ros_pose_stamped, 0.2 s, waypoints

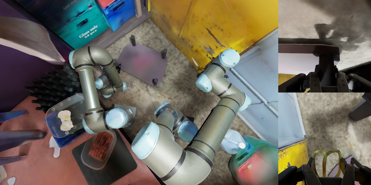R 352 -269 462, 1 0 -100, -61 79 0, 60. L 444 387 73, 77 -24 -59, 29 96 0, 34. Camera 86 10 1391, 10 10 -99, 17 -98 -9
right_pose: {position: {x: 0.3519, y: -0.2694, z: 0.4615}, orientation: {x: -0.325, y: 0.946, z: -0.001, w: 0.002}}
right_gripper: {position: 0.0602}
left_pose: {position: {x: 0.4441, y: 0.3870, z: 0.0730}, orientation: {x: 0.130, y: 0.882, z: -0.068, w: 0.448}}
left_gripper: {position: 0.0336}

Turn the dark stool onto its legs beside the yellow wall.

right_pose: {position: {x: 0.3519, y: -0.2696, z: 0.4616}, orientation: {x: -0.324, y: 0.946, z: -0.001, w: 0.002}}
right_gripper: {position: 0.0506}
left_pose: {position: {x: 0.4391, y: 0.3818, z: 0.0854}, orientation: {x: 0.122, y: 0.889, z: -0.064, w: 0.436}}
left_gripper: {position: 0.0001}
